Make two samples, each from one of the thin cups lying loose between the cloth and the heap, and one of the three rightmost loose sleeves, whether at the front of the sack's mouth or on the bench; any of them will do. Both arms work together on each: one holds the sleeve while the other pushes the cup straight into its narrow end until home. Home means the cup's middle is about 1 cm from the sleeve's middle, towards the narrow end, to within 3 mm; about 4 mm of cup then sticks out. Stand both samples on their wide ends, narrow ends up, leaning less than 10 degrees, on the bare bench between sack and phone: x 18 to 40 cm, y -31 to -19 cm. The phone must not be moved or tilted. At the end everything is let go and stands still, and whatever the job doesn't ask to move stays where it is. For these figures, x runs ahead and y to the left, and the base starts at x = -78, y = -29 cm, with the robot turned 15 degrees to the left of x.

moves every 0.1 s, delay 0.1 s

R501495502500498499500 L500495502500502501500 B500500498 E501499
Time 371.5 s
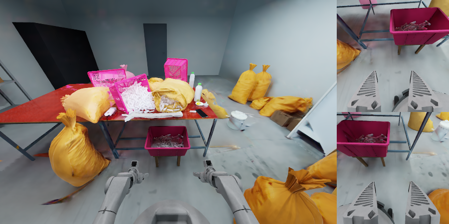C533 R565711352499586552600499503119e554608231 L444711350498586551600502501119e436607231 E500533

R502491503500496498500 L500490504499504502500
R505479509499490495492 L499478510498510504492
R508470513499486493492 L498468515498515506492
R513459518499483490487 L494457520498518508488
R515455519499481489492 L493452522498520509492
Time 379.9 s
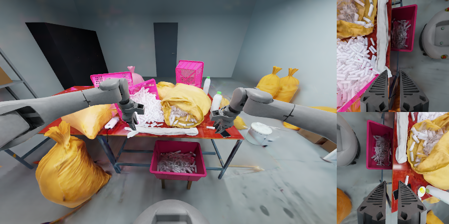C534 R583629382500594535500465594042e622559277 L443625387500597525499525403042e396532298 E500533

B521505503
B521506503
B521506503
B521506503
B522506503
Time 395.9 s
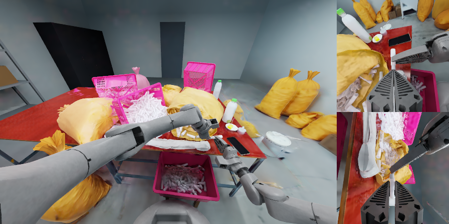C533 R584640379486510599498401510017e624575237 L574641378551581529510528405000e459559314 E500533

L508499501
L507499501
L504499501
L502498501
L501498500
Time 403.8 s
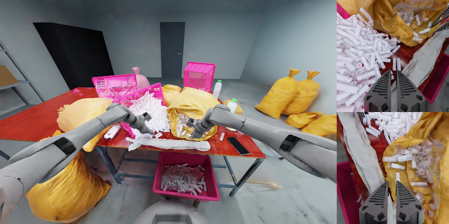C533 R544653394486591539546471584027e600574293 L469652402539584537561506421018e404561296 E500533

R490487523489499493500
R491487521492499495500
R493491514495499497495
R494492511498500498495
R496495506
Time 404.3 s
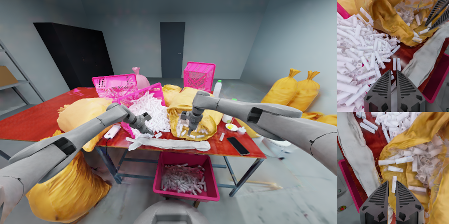C533 R542651400496598522544482588024e583561311 L469652402539584537561506421018e404561296 E500533

R497497503e497493503
R499498502e500495502
R499496504
R499498503
hold
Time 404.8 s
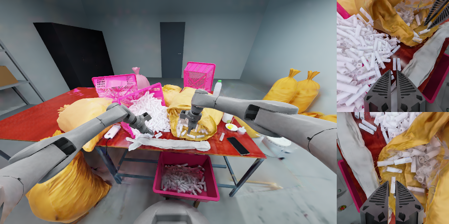C533 R541650401497598522544482588022e581559313 L469652402539584537561506421018e404561296 E500533

hold
hold
hold
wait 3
R502505500499502497500 L503504501
R504510501499504494500 L505509503
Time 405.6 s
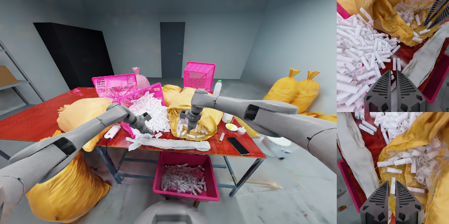C533 R541651402497598522544482588022e579559313 L469653402539584537561506421018e404561297 E500533

R504514503500505492500 L507516506500501500500
R505518505500505491500 L508519508
R503520502499504493500 L508516508
R501517501499503495500 L508513507
R500513501500502497500 L505510506
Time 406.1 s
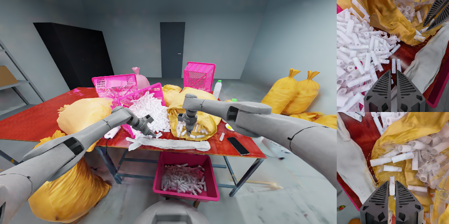C533 R544658403511597520548477585022e566561314 L473659405540584536561506421018e408563299 E500533

R500510500 L503510503
R501506500 L501505504
R501503501 L501503503
R500502501 L500502502
R500502500 L499502501
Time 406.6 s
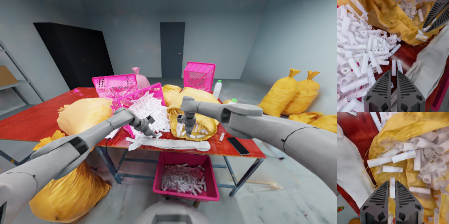C533 R544661404512597520549476584022e561562313 L474662406540584536561505421018e411564301 E500533

R501502499500500500491 L499502501500500501493
R501502499500500500491 L499502501500500501493
R501501499500500500491 L499502500500500501493
R502501499500500500491e502496502 L498502500500500501495
R501501499500500500492e502496502 L498502500
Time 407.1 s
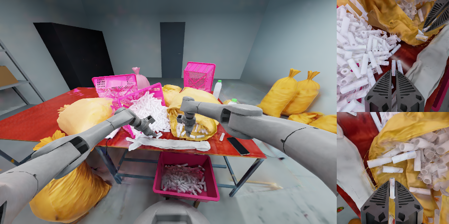C533 R544662404512597521549476584018e561562313 L475662406540584536560506421013e411564301 E500533

L499502500
L499502500500500500504
hold
hold
hold
hold
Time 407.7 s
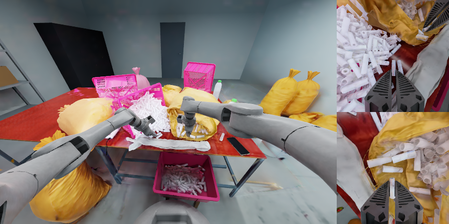C533 R544662404513597521549476584018e562561314 L474662407539584536560506420013e411564301 E500533

hold
R499498499500498502490 L499500499
R499494498500497504490 L499499499
R499484496501494508490 L499495499
R500476496503492512490 L500490499
R509473495512492511490 L501484499
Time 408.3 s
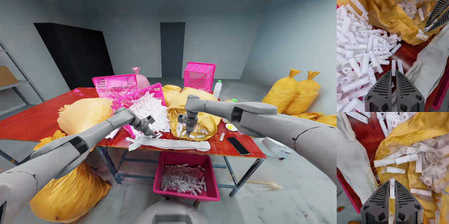C533 R541658402502598521544480587018e574561312 L474662406539585536560506421013e411563301 E500533

R515475493519494509490 L503479499
R521487483521497504490e570524449 L509473495501501500500
R526496480522500501490 L514468492501503500500
R523499480522500500490 L530471486502506500500
R521501479521500500490 L544476481503509501500
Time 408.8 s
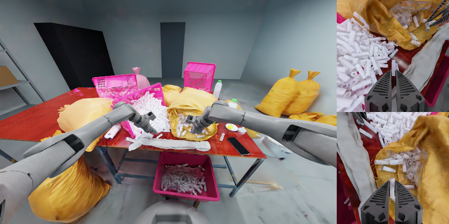C533 R547645400490583554541454578018e605568293 L478651404539585536558508419013e408561300 E500533

R518501479521500500490 L555483476504511501500
R518499481522501500490 L558486475504511501500
R519498482522500500490 L559487475504511501500
R519497482522499499490 L560487474504512501500
R523497481522498497490 L560485476505512501500
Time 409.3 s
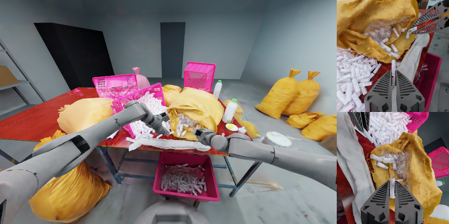C533 R556641394490555583541426553018e619575266 L504644392543583534543514411013e413563303 E500533

R524499480521497495490 L559485476505512501500
R530501481519496491490 L559487478504511501500
R533501481518496488490 L559488480504510501500
R536502482515495484490 L558490484504509501500
R537503482513494481490 L556492486503508500500
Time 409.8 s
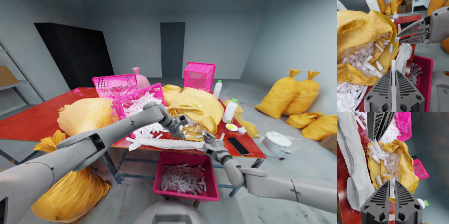C533 R569638386489523597527407526018e625573249 L532640381547582532525522406013e425564308 E500533

R535502486511494482490 L554496489503506500500
R531503487509495484490e502499484 L553498490503506500500
R521501491506496489490e500502487 L549499492502505500500
R513508489503498493490 L545497496501504500500
R505504494502499497490 L536497499
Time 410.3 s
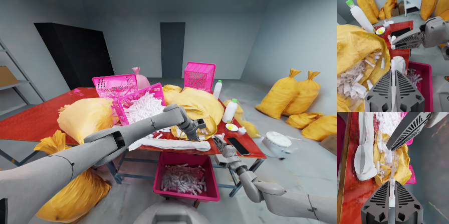C533 R583639381486511598501401512018e626571243 L554640376549582530516526405013e440563313 E500533

L528496502
R497498500 L517497502
R497498501 L511497501
R497498501 L506498501
R498498500 L503498501
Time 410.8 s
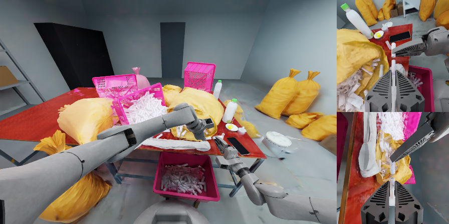C533 R584640379486510598499401510017e626571242 L565639376550582529514526404013e451561314 E500533

L502499500
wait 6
L502499501
L503500502500501501500
L504500502
L504499501
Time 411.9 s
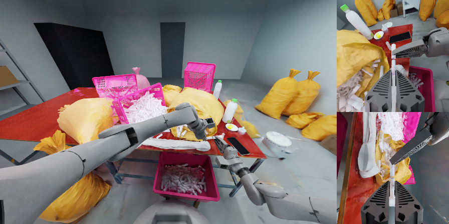C533 R584639379485510598499400510017e626571242 L567639376549582530513527405013e453560315 E500533

L504500499
L504501499
L504501499
L503500500
L503500500
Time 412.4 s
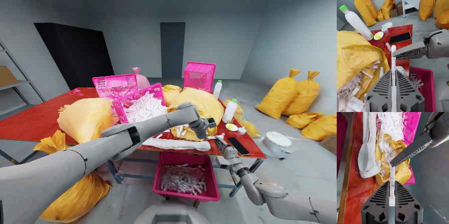C533 R584639379485510598499400510017e626571242 L569639377549582529513527404013e455559315 E500533

L504500500
L505501499
L505500500
L506500500
L507500501
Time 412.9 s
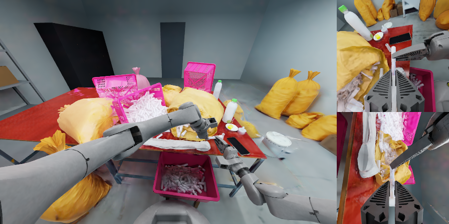C533 R584639379485510598499400510017e626571242 L570639377549582529513526404013e457559315 E500533

L508500501
L508500501
L509500501
L509500501
L509499501
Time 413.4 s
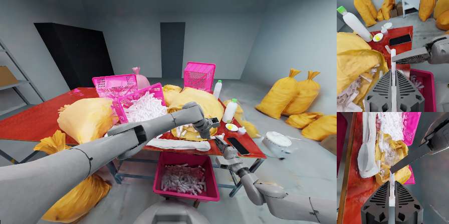C533 R584639379485510598499400510017e626571242 L574639377549582529513526404013e461557315 E500533

L508499501
L507500501
L506500501
L503500500
hold
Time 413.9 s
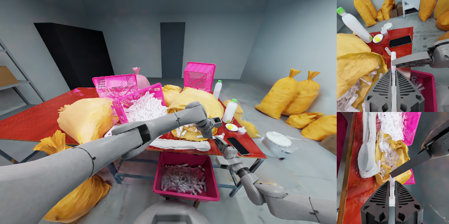C533 R584639379485510598499400510017e626571242 L577639378549582529513526404013e464556314 E500533

hold
hold
L500499500500500499514
L500499500500500499510
L500500500500500500507
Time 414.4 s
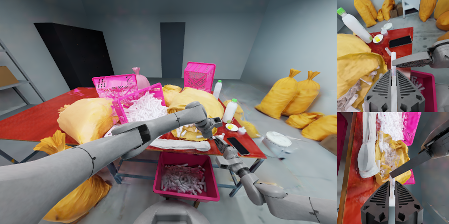C533 R584639379485510598499400510017e626571242 L577639378550582529513527404019e464556314 E500533

hold
hold
hold
L494501500
L489501499
L486502497
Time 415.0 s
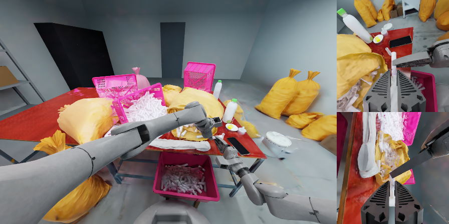C533 R584639379485510598499400510017e626571242 L576638378550582530513527405022e463557314 E500533

L485503497
L488504497
L491505497
L496504497499500500479
L499503498499500500479
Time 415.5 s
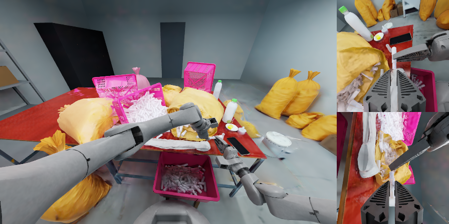C533 R584639379485510598499400510017e626571242 L571639378549582530513527405014e458559315 E500533

L502501498499500500495
L505501498
L508501499
L511500500
L512499500
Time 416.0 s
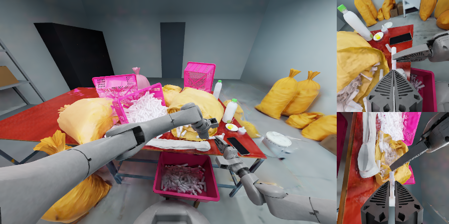C533 R584639379485510598499400510017e626571242 L572640378549582530513527405000e459558314 E500533

L512499499
L510500500
L509500500
L508500501
L507500501
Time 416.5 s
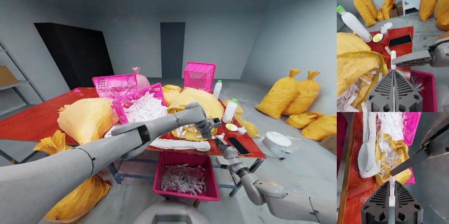C533 R584639379485510598499400510017e626571242 L577640378549582529513526404000e464557314 E500533

L504500500
L503499500
L503499500
L503499500
L503499500
L502498500
L502498500
L502498500
R499500500500500502490 L495496499
R500500500500500503490 L488494498
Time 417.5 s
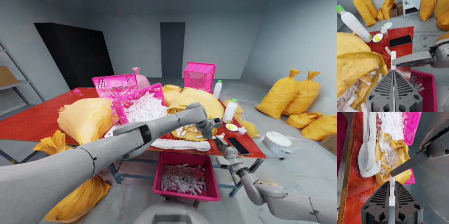C533 R584639379486510598499400510017e626572242 L577640378549582529513526404000e463557314 E500533

R502502501500501508490 L471491495500500499514
R505501502500502511490 L457489492499500500506
R505502501500502515490 L446488492499500500508
R506502500500502519490e494511492 L444487493
R507503500500503522490e492514490 L446489493500499501509
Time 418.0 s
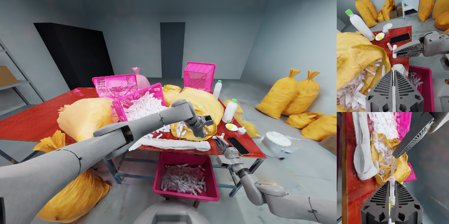C533 R586638380486506599516402509017e625573242 L561633376550581530513527405007e446559315 E500533

R507513493498503524490 L451489492499500501507
R507509496499503524490 L460491493499500500508
R508502500500503524490 L466493496500499500506
R508502501500504524490e487518490 L478497495499500501505
R508502501500504524490e485520488 L486499495e488494499
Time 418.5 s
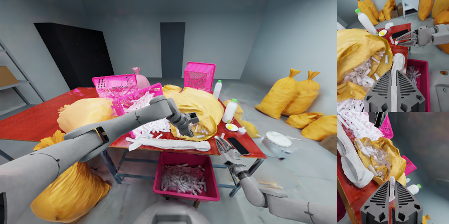C533 R590640380489502599554416507017e621579239 L541628374550581530513527405017e427558312 E500533

R507512493498503525490 L494499498
R507508496499503525490 L497500500
R509503500501504524490
R508502501501504524490e483518493 L500501498
R509502501500504524490e483516492 L501501498
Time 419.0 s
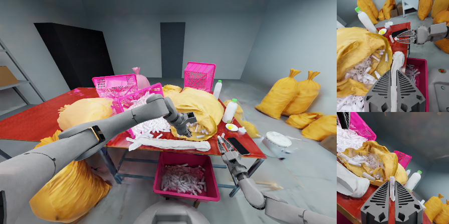C533 R594641380495499600584446503017e615587236 L538627373549582530513527404018e425557312 E500533

R508506497499504524490 L501501498
R508505498500503524490
R508502500501503524490
R509505500501504523490 Le497494502
R508510500501504522490 Le497493502
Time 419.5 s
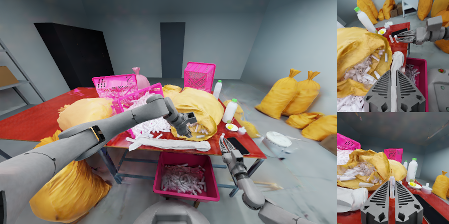C533 R598644380501499600599484498017e608593234 L539628372550582529513526404018e425556312 E500533

R504516500501502513490 L499498503
R500517501501501504490
R501513502
R502507502
R502503501
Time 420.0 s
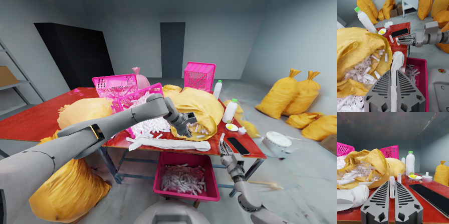C533 R599651380504499600600499496017e601598235 L539627373549582529513527404018e424555312 E500533

R502504501
R502504501
R502504500 Le498494501
R502504499 Le498495501
R501503499 L498498504
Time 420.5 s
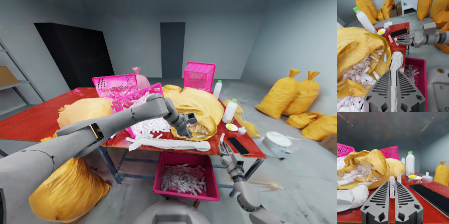C533 R600651381504498600600499496017e599599235 L539628372550582529512526404018e424554313 E500533

R501503499 L499500502
R502504499
R502504499
R502503500
R502503500
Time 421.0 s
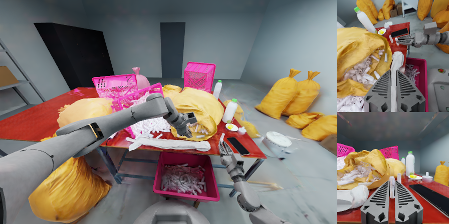C533 R599651380504498600600499496017e599599235 L539627373550582529513526404018e424554313 E500533

R501503500
R501503500499501501515
R502503500499501501515
R501503499499500500513
hold
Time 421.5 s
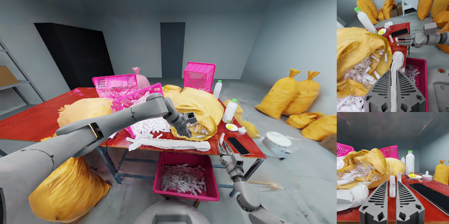C533 R600652381504499600600500496029e599599235 L539627373550582529513526404018e424554313 E500533

hold
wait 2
R501498497
R500497493
R500492484
R498487477
